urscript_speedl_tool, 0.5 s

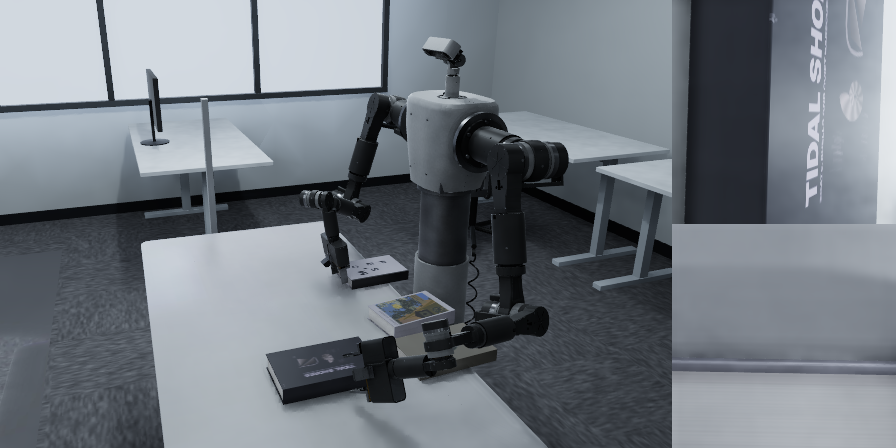R 13 904 1960, 15 99 6, -38 0 93, 80. L 41 856 1292, -65 47 60, -18 -86 48, 80. Camera 929, 0 34 94, 100 0 0

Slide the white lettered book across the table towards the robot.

speedl(in_tool([-0.005, 0.002, -0.001, 0.00, -0.01, 0.00]), a=5) # right
rq_move(0) # right
speedl(in_tool([0.000, 0.000, 0.000, 0.00, 0.00, 0.00]), a=5) # left
rq_move(0) # left
